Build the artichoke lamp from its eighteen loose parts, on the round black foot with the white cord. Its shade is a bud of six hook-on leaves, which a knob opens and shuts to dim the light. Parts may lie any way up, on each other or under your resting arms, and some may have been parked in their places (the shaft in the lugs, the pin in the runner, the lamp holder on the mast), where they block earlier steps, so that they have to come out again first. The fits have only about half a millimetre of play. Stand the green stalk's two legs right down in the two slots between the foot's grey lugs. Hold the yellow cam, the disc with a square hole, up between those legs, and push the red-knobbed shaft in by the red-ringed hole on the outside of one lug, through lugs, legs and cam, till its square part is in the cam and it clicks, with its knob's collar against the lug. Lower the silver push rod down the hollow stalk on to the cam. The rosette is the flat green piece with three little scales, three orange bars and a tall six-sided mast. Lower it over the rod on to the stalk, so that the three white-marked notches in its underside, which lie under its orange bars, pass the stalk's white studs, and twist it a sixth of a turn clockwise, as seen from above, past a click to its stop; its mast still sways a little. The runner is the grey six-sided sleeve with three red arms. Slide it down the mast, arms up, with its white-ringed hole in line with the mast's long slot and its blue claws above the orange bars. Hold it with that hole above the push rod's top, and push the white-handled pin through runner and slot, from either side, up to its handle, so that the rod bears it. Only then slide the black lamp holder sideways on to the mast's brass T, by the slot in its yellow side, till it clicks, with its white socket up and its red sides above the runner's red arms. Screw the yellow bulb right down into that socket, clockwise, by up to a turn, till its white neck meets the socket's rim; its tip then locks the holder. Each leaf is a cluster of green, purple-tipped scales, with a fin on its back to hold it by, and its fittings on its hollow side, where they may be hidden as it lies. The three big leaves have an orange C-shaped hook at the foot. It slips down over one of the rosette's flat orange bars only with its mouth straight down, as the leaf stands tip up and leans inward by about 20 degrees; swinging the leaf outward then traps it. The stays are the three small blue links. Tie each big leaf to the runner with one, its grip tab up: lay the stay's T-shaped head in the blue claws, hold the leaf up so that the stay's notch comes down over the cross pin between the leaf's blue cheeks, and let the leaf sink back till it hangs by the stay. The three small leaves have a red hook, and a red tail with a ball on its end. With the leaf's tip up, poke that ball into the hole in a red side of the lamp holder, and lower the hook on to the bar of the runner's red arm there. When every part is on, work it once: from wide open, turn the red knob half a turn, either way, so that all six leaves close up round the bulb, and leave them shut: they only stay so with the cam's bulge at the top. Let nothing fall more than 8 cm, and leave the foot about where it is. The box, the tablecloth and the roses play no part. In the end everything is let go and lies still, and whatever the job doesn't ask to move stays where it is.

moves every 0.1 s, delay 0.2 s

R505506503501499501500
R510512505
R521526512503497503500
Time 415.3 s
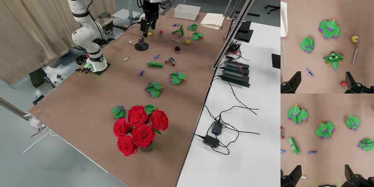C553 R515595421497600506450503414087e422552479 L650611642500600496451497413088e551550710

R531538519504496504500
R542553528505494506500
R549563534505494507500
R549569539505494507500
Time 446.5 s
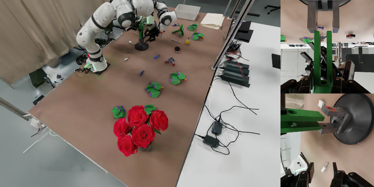C553 R510684555423564499564576494042e472592498 L506668578576527440562500578035e524567670

L500495502
L500495502
L500496502
L500496502
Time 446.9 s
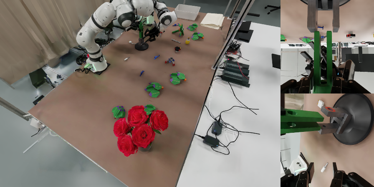C553 R510684555424564499564576494042e472592498 L506668578576526440562500578035e524567670

L501497502
L501498502
L501498503
L501499503
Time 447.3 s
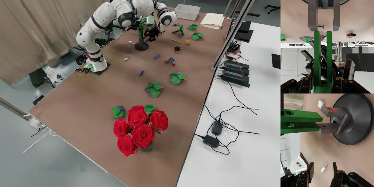C553 R510684555424565499564576494042e472592498 L506667577576526440562500578035e523566670

L501499503
L501499503
L501499503
L501499503
L501499503
L501499503
L501499502
L501499502
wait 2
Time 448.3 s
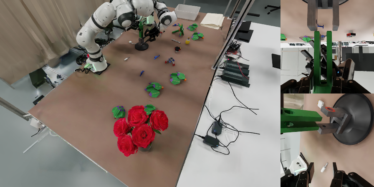C553 R510684555424565499564576494042e472592498 L506667578575525439563500578035e523566671

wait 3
L501504500
L502507499501500500490
L502509499
L502508499
L501507498
L501507497
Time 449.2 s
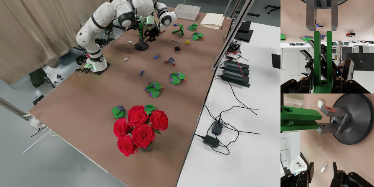C553 R510684555424565499564576493042e472592498 L506667579575525439563499578035e523566671

L501506497
L501506497
L501506497
L501506497
L501506497
L501506497
L500506497
L499506497
L499504497
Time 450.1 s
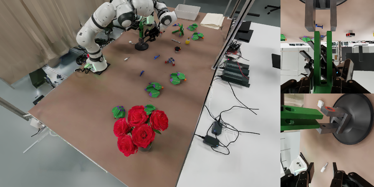C553 R510684555424565499564576494042e472592498 L507668579575525439563499578035e524566671

L499502497
L499501497
L498501497
L498501497
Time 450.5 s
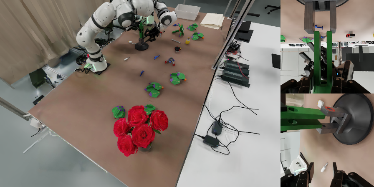C553 R510684555424565499564576494042e472592498 L507669578575526439563499578035e524567670

L498501498
L498501498
L498501498
L498501498
L498501498
L498501498
L498501498
L498500498
L499500498
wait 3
L499502500
